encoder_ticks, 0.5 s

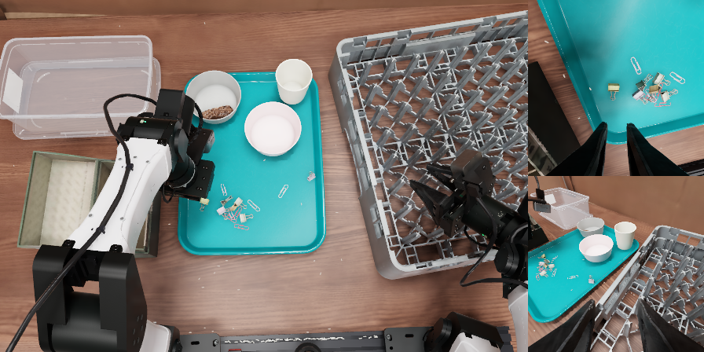R joints -21 53 30 -22 -55 -37, 272 -206 204, 69 60 -40, 65 -76 -2, 39. L joints -9 98 68 -60 6 5, 295 191 103, -2 -11 -99, -23 -97 11, 20. Camera 61 61 906, 30 0 -95, -3 -100 -1
1807,2654,2390,1803,1424,1629,39,1948,3163,2827,1360,2113,2109,20

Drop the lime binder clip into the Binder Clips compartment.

1807,2654,2390,1803,1424,1629,40,1949,3161,2825,1357,2112,2107,14
